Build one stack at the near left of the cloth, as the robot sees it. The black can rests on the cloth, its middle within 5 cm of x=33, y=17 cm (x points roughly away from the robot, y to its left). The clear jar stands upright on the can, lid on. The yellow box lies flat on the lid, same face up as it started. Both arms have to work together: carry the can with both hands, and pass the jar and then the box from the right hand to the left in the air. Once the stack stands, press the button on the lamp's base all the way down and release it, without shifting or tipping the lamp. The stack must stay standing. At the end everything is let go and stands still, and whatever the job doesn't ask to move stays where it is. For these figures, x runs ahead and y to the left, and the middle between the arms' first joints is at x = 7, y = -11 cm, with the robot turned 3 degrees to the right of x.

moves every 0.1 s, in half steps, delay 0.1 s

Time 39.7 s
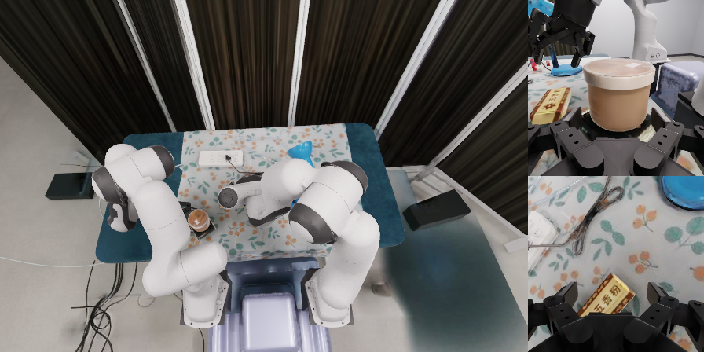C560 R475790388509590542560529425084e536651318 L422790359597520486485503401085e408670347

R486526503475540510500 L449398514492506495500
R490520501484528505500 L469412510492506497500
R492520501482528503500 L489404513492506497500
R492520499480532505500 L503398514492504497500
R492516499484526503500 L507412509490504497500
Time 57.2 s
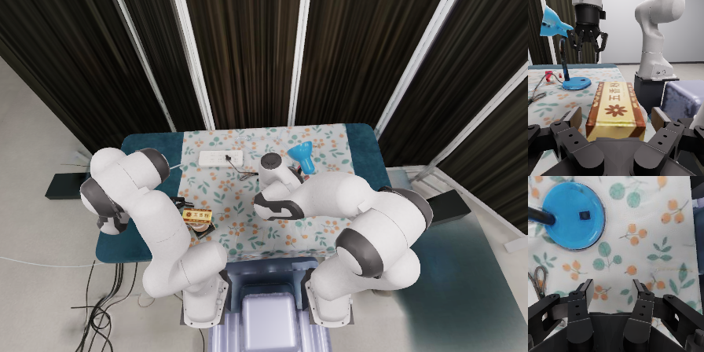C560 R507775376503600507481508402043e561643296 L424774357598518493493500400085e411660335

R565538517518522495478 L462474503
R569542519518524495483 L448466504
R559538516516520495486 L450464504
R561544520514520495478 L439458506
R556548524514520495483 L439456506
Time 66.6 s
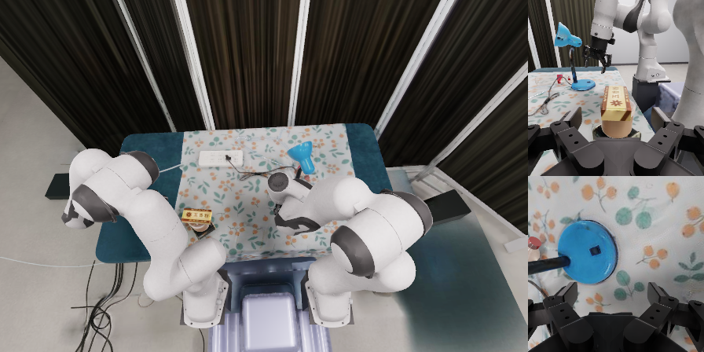C560 R520783377512596524461527412085e559643296 L400762360598518493493500400085e404662333

R502498504
hold
hold
hold
hold
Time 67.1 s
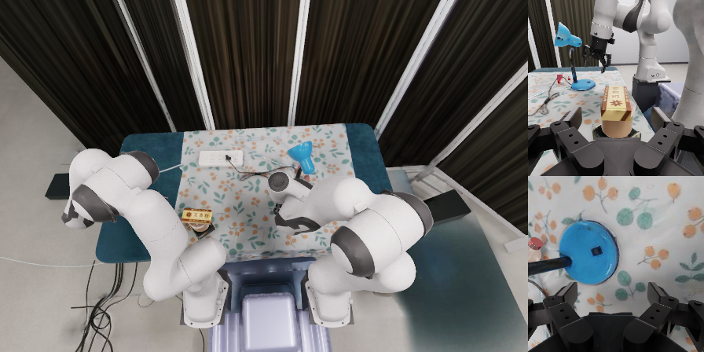C560 R520783378512596524461527412085e559643295 L400762360598518493493500400085e404662333

hold
hold
hold
hold
hold
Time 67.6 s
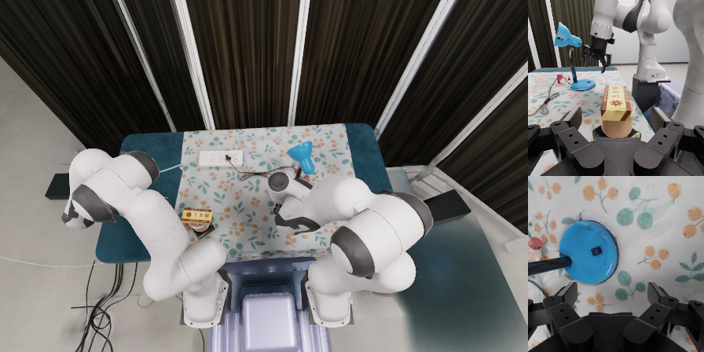C560 R520783378512596524461527412085e559643295 L400762360598518493493500400085e404662333

hold
hold
hold
hold
hold
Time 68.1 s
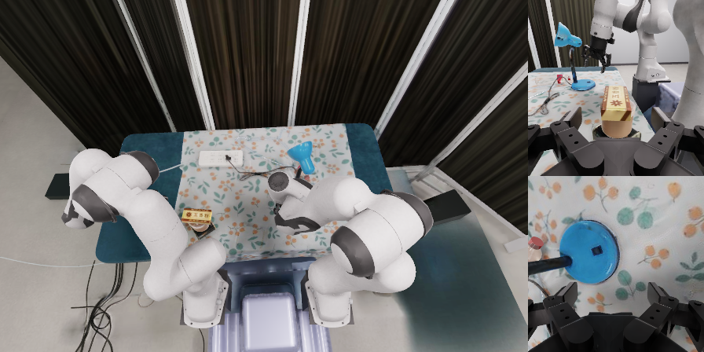C560 R520783378512596524461527412085e559643295 L400762360598518493493500400085e404662333

done
